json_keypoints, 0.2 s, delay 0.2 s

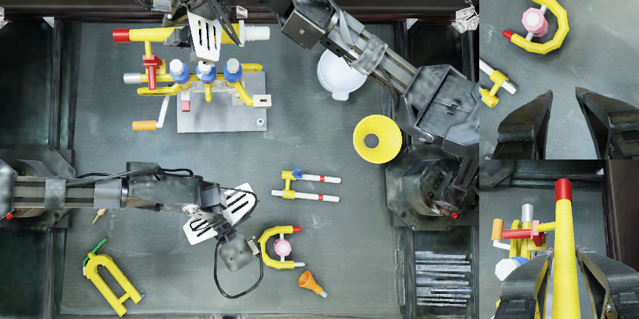R 265 106 278, -2 72 -69, 100 5 3, 23. L -72 -13 113, -32 -35 -88, -56 82 -13, 25. Camera 1 -5 857, 8 -2 -100, 0 -100 2
{"right": {"points": [267.4, 19.7, 360.8, 243.5, 105.1, 277.2, 286.5, 107.4, 278.4]}, "left": {"points": [-34.4, 28.6, 219.2, -84.8, 5.1, 110.5, -59.8, -31.8, 116.2]}}

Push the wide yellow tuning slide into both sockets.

{"right": {"points": [268.4, 23.5, 361.5, 256.1, 108.0, 276.6, 276.0, 109.1, 277.1]}, "left": {"points": [-74.0, -8.8, 198.5, -134.2, -28.2, 94.1, -107.3, -64.4, 95.0]}}
